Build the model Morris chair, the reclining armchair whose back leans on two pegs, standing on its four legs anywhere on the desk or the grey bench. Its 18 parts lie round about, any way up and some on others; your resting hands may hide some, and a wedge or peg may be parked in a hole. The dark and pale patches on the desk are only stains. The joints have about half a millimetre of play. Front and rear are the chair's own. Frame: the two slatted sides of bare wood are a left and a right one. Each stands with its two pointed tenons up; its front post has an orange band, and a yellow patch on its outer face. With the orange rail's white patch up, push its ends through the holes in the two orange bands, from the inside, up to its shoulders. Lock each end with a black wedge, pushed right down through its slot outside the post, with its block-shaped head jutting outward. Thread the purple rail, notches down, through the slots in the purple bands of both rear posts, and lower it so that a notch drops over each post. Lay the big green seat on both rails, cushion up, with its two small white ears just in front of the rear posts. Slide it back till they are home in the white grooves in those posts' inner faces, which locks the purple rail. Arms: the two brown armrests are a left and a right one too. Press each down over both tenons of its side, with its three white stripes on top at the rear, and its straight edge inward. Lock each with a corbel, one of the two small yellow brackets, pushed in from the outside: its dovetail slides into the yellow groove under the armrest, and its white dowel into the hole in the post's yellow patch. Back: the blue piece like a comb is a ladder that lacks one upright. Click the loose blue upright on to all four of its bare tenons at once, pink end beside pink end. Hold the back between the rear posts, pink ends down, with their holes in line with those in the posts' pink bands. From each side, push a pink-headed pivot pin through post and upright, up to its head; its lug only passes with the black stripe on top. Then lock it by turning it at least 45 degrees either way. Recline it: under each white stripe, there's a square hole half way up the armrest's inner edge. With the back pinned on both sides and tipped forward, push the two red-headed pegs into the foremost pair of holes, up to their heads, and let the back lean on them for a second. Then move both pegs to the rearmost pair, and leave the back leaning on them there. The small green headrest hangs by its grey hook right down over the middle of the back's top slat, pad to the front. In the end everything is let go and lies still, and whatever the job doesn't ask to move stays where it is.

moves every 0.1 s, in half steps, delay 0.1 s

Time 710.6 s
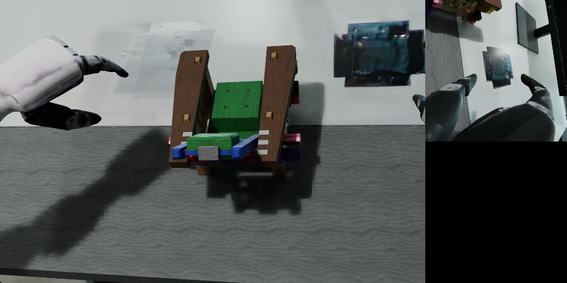C551 R540633371464555576526428564055e584596287 L442631376555581520564444553059e348608324

L449532523492470475500
L453534520490472475500
L455532520490474477500
L455530522492474477500e500562455
L455530522492472477500e506570454
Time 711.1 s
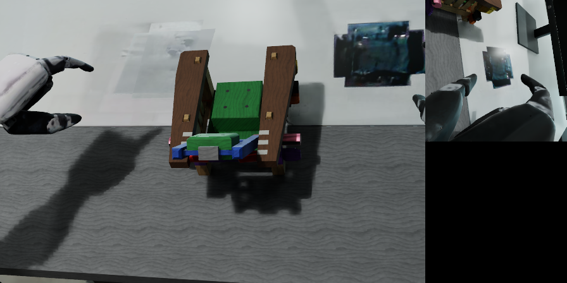C551 R540633371464555576526428564055e584596287 L430635382565570530537436568059e345619315

L471526511493482485500
L475524506494484487500
L474516513497482484500
L474518513496484487500
L477520508494486489500e514544473
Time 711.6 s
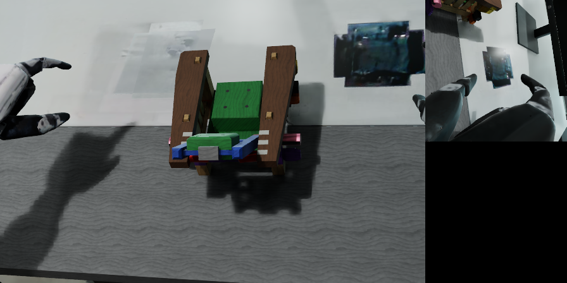C551 R540633371464555576526428564055e584596287 L423639387569561538517435574059e346629308

L479514508496488490500e516544473
L485516505496490490500
L487516504497490492500
L489510504499492494500
L489510504499492494500
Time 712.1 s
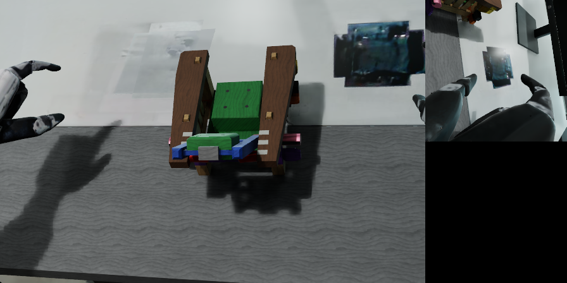C551 R540633371464555576526428564055e584596287 L419640389570557543505436577059e349635304

L485510507499490494500e519534481
L490510504499494496500e515528483
L498510498
L499508496
L500504498
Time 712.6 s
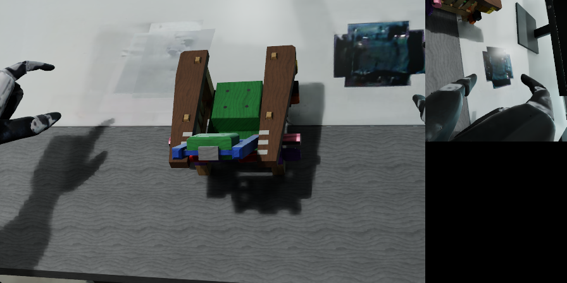C551 R540633371464555576526428564055e584596287 L417641390570555546500436577059e351639302

L500504498
L500504498
hold
hold
hold
hold
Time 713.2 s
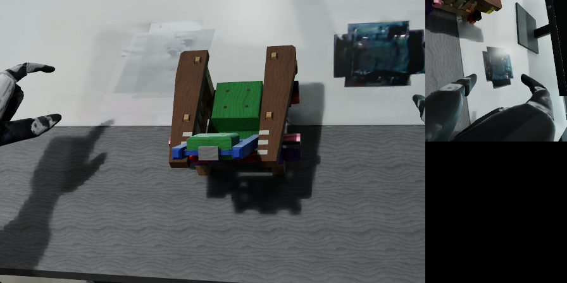C551 R540633371464555576526428564055e584596287 L417642390570555546500436577059e351640302

hold
hold
hold
hold
hold
